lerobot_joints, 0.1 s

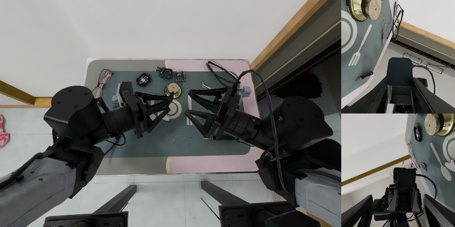R joints 11 81 17 49 -46 98, 293 -50 130, 52 83 -18, -37 3 -93, 66. L joints -15 90 23 46 49 -96, 300 17 111, 40 -89 -23, 42 -5 91, 33. Camera 171 20 453, 30 -5 -95, -5 -100 4
{"right_j1.pos": 10.8, "right_j2.pos": 80.6, "right_j3.pos": 16.6, "right_j4.pos": 48.9, "right_j5.pos": -46.0, "right_j6.pos": 98.1, "right_grip.pos": 67, "left_j1.pos": -15.0, "left_j2.pos": 90.3, "left_j3.pos": 23.5, "left_j4.pos": 46.3, "left_j5.pos": 49.2, "left_j6.pos": -95.9, "left_grip.pos": 34}

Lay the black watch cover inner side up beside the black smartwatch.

{"right_j1.pos": 10.8, "right_j2.pos": 80.7, "right_j3.pos": 16.6, "right_j4.pos": 49.0, "right_j5.pos": -46.0, "right_j6.pos": 98.1, "right_grip.pos": 68, "left_j1.pos": -15.7, "left_j2.pos": 89.2, "left_j3.pos": 24.3, "left_j4.pos": 48.8, "left_j5.pos": 50.1, "left_j6.pos": -96.2, "left_grip.pos": 30}
